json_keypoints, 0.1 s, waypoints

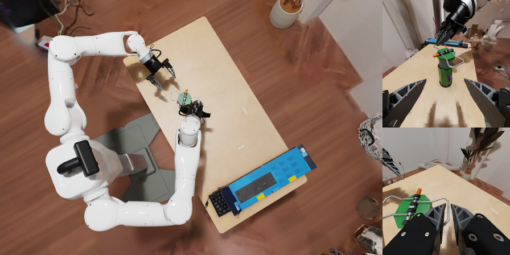R 548 89 210, 49 59 -65, 79 -62 4, 14. L 457 253 204, 30 -81 -51, -94 -34 0, 82. Camera 388 -162 1407, 6 12 -99, 90 -43 0
{"right": {"points": [489.0, 18.4, 287.7, 534.3, 99.0, 209.4, 560.9, 78.3, 210.6]}, "left": {"points": [421.2, 350.7, 264.4, 408.7, 235.8, 203.9, 504.5, 270.9, 203.6]}}

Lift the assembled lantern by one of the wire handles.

{"right": {"points": [492.1, 19.0, 287.2, 536.1, 100.7, 209.4, 562.0, 80.3, 209.6]}, "left": {"points": [420.4, 350.5, 265.2, 407.6, 235.5, 204.8, 504.0, 270.9, 204.3]}}
